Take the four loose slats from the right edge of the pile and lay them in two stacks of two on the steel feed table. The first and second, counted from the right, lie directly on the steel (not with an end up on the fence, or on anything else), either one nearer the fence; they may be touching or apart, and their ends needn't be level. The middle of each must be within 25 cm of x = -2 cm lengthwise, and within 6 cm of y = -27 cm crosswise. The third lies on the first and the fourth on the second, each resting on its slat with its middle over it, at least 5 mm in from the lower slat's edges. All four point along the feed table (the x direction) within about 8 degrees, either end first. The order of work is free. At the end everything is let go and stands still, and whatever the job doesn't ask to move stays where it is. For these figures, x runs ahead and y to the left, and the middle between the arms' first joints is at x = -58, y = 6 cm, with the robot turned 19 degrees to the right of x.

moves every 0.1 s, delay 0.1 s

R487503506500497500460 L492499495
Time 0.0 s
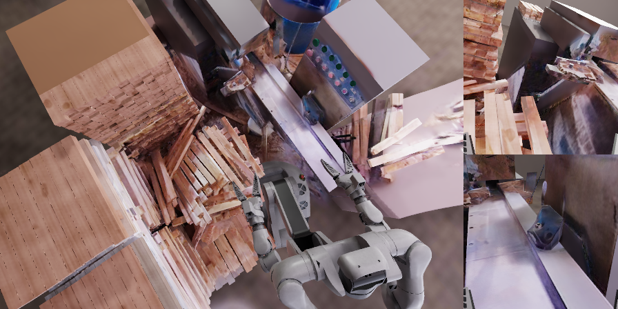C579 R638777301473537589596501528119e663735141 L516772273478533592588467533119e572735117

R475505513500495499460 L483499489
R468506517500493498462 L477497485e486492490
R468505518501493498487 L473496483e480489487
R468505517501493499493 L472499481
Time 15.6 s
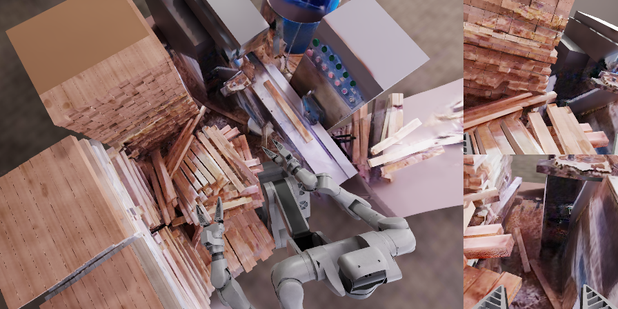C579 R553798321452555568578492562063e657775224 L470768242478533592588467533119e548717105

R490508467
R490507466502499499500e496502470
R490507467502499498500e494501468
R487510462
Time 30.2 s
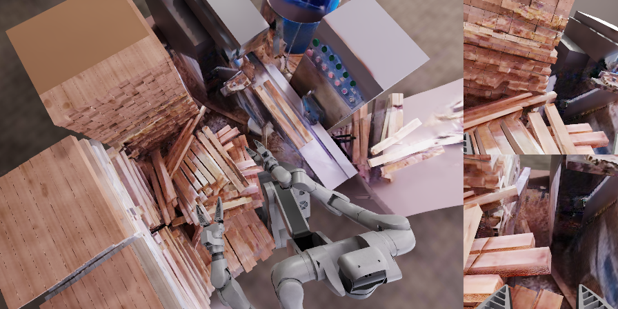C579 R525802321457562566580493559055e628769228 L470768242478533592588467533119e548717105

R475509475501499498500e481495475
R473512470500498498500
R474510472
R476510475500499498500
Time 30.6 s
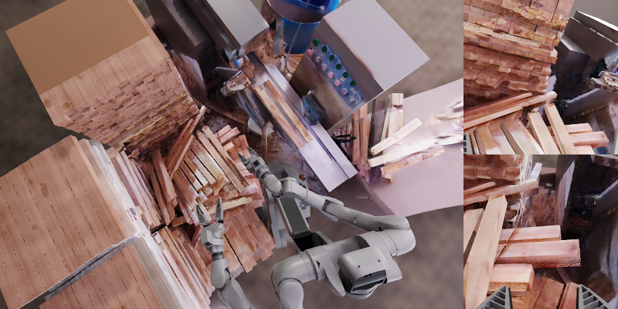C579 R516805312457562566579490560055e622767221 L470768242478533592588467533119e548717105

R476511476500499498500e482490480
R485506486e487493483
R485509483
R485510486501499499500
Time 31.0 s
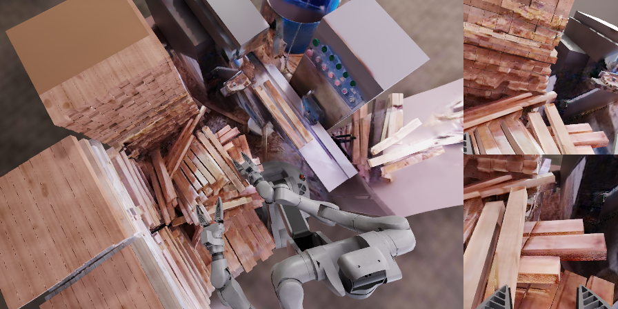C579 R509809305458563566578488561055e617764216 L470768242478533592588467533119e548717105

R485511486
R491505493
R493504497
R494506498
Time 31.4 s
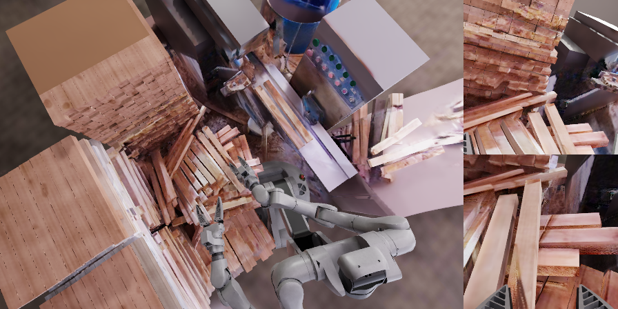C579 R504813300458563565578487562055e615763214 L470768242478533592588467533119e548717105

R494506498e494496494
R494504498e494496495
R496506496
R497505498
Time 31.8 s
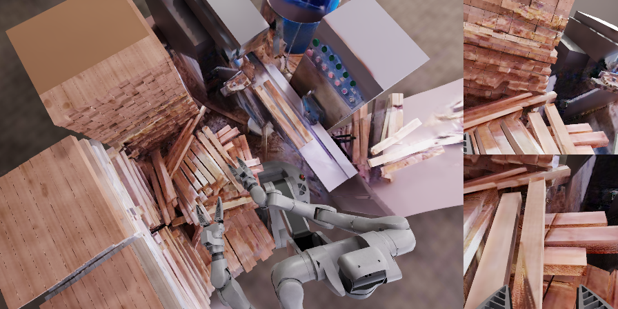C579 R502815300458562566578487562055e614762213 L470768242478533592588467533119e548717105

R496504498
R495503498
R496502498
R496500499
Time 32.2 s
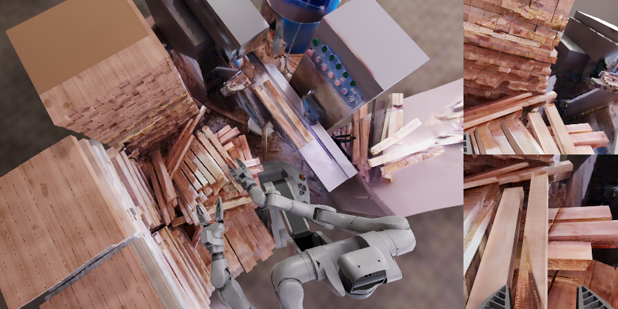C579 R501818299458563566578487562055e613762212 L470768242478533592588467533119e548717105

R497499500
R498498501
R499497501
R499497501
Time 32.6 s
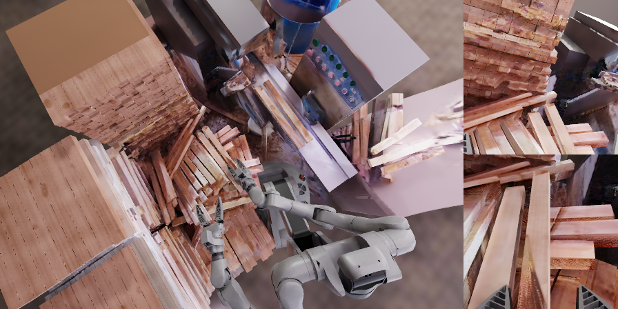C579 R501818299458563566578487562055e613761212 L470768242478533592588467533119e548717105

R499498500
hold
hold
R499508505
R498517511
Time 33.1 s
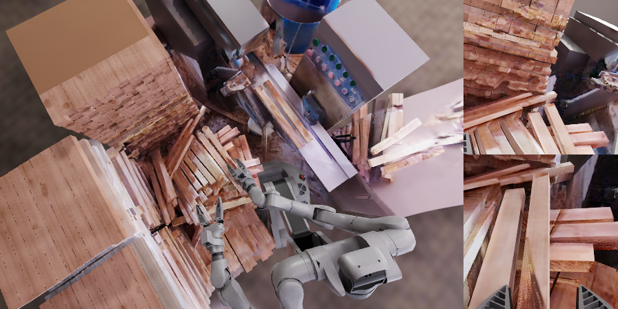C579 R501818299458563566578487562055e613761213 L470768242478533592588467533119e548717105

R498516511
R499511509
R495508507
R493508508
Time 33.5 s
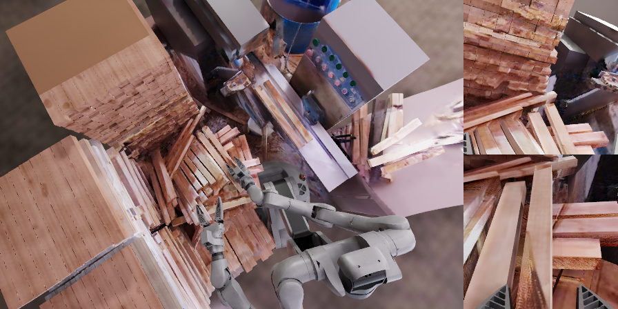C579 R499825301458563566577487562055e611760215 L470768242478533592588467533119e548717105

R495506510
R497506510e497496514
R501505510e501500514
R505503512
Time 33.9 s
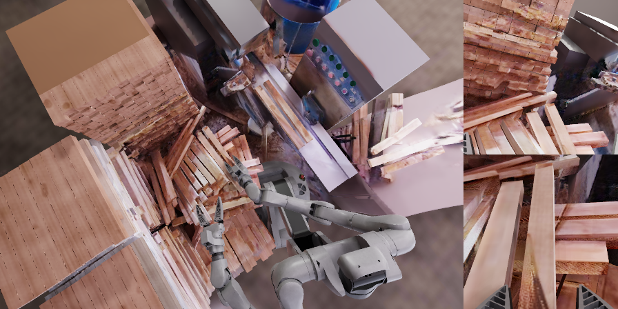C579 R497826305458562566577487562055e609759218 L470768242478533592588467533119e548717105

R504503511
R500504510
R498507509
R497508508
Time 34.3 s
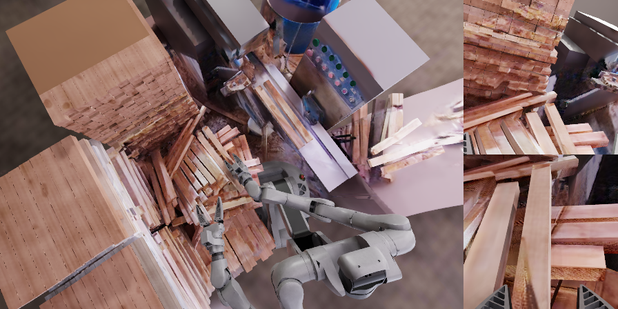C579 R496827307457562566577487562057e609758221 L470768242478533592588467533119e548717105

R499506505499501499460
R501502504500501500460e499498507
R503501503500501500462e502501506
R503502503500501500466
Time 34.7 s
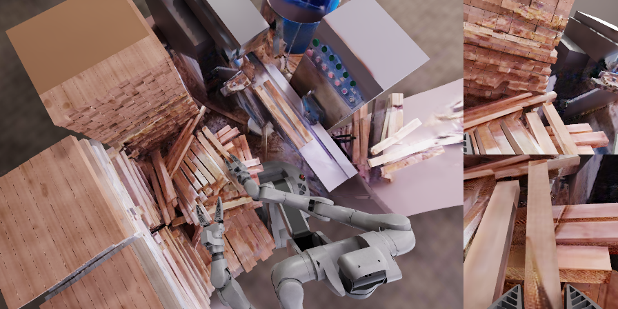C579 R495829308458562566577487562035e607756223 L470768242478533592588467533119e548717105

R503502503500501499466
R503502502499501499466
R504491502
R504480502
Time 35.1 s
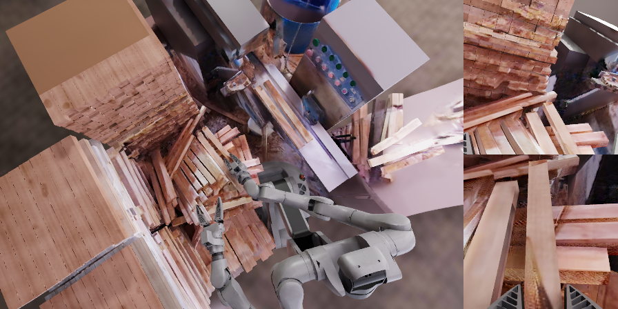C579 R495828309458563566577486562034e607756223 L470768242478533592588467533119e548717105

R504462502
R505451501
R503467501
R500490498
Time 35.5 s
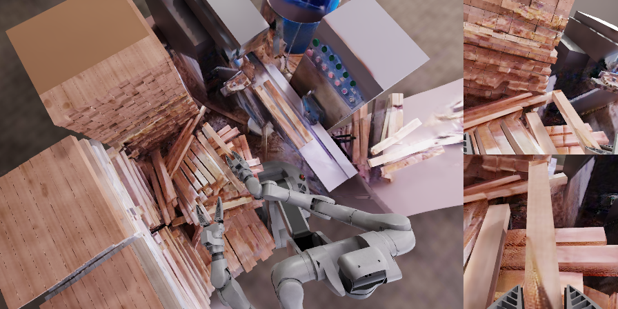C579 R497813311459563566578486561034e609757224 L470768242478533592588467533119e548717105

R501502497
R500502498
R500502498
hold
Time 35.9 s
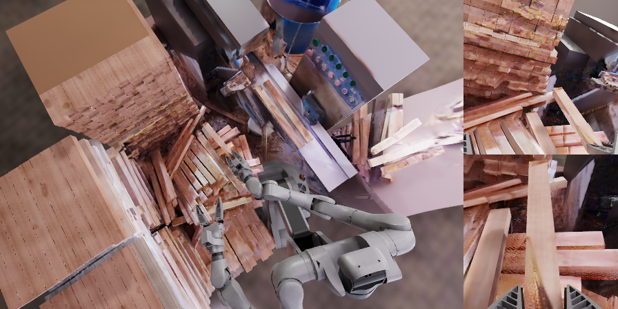C579 R497812310459563566578486562034e609757224 L470768242478533592588467533119e548717105

hold
hold
R510492507
R520484514499500502490
R526482518
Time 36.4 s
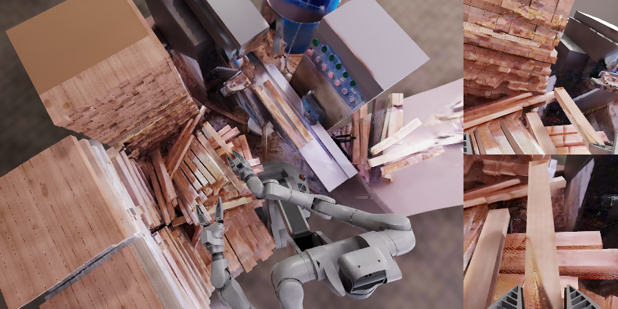C579 R501808313458563565578488562034e611759226 L470768242478533592588467533119e548717105

R527483517499501501490
R526483517499501501490
R526482517499501502490
R526482517498501502490e507505502
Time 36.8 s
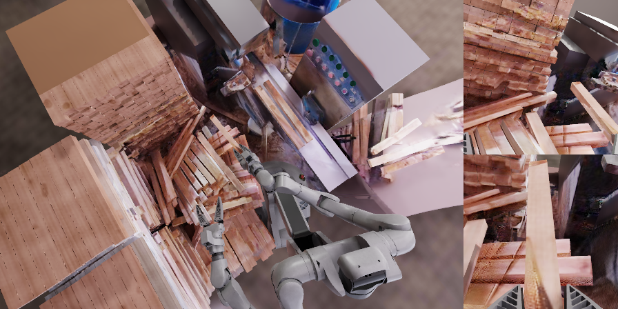C579 R511801320457563565579491561034e616762228 L470768242478533592588467533119e548717105

R525482517498501502490e505503502
R524482515499501502490
R524482515499501502490
R524482515498501502490
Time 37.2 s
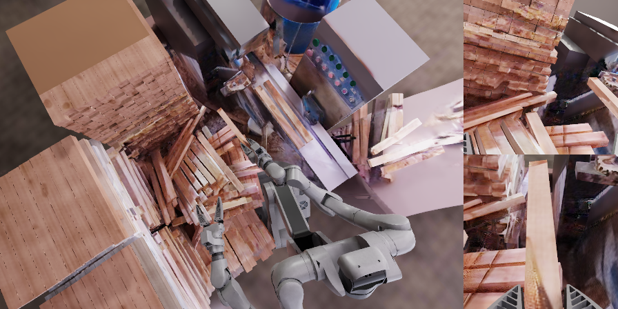C579 R520795327457563564580495559034e618763230 L470768242478533592588467533119e548717105

R524482516498500503490
R524483516498500503490
R525484518498501503490
R525485518498501503490
